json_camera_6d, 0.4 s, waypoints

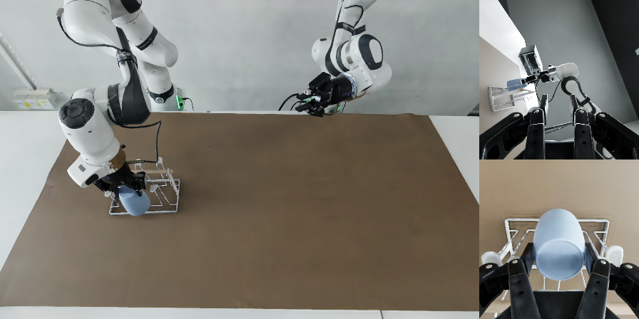R -336 102 830, -1 58 81, -100 5 -5, 62. L 173 -160 770, -87 34 -37, -4 -77 -63, 32. Camera 883, 2 -59 -81
{"right": {"position": [-0.336, 0.102, 0.830], "rotation": [0.064, 0.812, -0.581, -0.998, 0.047, -0.045], "gripper": 0.062}, "left": {"position": [0.173, -0.160, 0.770], "rotation": [0.500, 0.532, -0.683, -0.038, -0.775, -0.631], "gripper": 0.032}}

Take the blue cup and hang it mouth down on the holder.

{"right": {"position": [-0.334, 0.105, 0.834], "rotation": [0.054, 0.810, -0.584, -0.998, 0.036, -0.042], "gripper": 0.076}, "left": {"position": [0.173, -0.161, 0.771], "rotation": [0.500, 0.533, -0.682, -0.031, -0.777, -0.629], "gripper": 0.032}}
